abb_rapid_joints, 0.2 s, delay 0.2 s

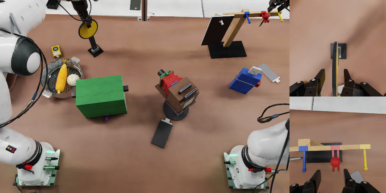R joints -5 12 -9 -91 8 115 -20, 678 -652 381, 23 4 -97, 10 -100 -2, 49. L joints -24 33 10 -76 -6 109 34, 691 330 246, 0 0 -100, -74 -67 0, 40. Camera -151 -7 1105, 42 0 -91, 2 -100 1
T_ROB_R: MoveAbsJ [-4.8,12.4,-8.6,-90.9,7.8,115.3,-20.4], vmax, fine, tool0;
T_ROB_R: g_MoveTo 48.5;
T_ROB_L: MoveAbsJ [-24.3,33.3,10.2,-75.7,-5.6,108.8,34.2], vmax, fine, tool0;
T_ROB_L: g_MoveTo 39.5;

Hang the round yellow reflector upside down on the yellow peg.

T_ROB_R: MoveAbsJ [-4.9,13.5,-8.8,-88.0,7.0,113.1,-20.0], vmax, fine, tool0;
T_ROB_R: g_MoveTo 48.4;
T_ROB_L: MoveAbsJ [-24.4,32.4,10.1,-76.5,-5.6,108.8,34.2], vmax, fine, tool0;
T_ROB_L: g_MoveTo 35.8;
